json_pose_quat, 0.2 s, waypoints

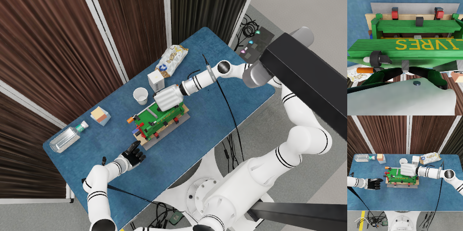R 478 -15 219, 32 0 -95, 2 100 1, 8, tips -9 84 126, -8 117 132, -15 88 81, -33 87 76, -52 92 73. L 421 164 179, 34 -94 0, 3 1 -100, 0, tips -8 90 131, -5 113 139, 6 89 89, 23 90 84, 42 97 82. Camera 139 207 1201, 26 -21 -94, -64 -77 0
{"right": {"position": [0.478, -0.015, 0.219], "rotation": [0.161, 0.008, 0.987, 0.002], "gripper": 0.008, "thumb": [-0.009, 0.084, 0.126], "index": [-0.008, 0.117, 0.132], "middle": [-0.015, 0.088, 0.081], "ring": [-0.033, 0.087, 0.076], "little": [-0.052, 0.092, 0.073]}, "left": {"position": [0.421, 0.164, 0.179], "rotation": [0.133, -0.108, 0.698, -0.695], "gripper": 0.000, "thumb": [-0.008, 0.090, 0.131], "index": [-0.005, 0.113, 0.139], "middle": [0.006, 0.089, 0.089], "ring": [0.023, 0.090, 0.084], "little": [0.042, 0.097, 0.082]}}

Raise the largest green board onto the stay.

{"right": {"position": [0.476, -0.016, 0.217], "rotation": [0.185, 0.008, 0.983, 0.000], "gripper": 0.000, "thumb": [-0.010, 0.083, 0.126]}, "left": {"position": [0.421, 0.165, 0.180], "rotation": [0.133, -0.105, 0.699, -0.695], "thumb": [-0.008, 0.089, 0.131], "index": [-0.005, 0.112, 0.139]}}
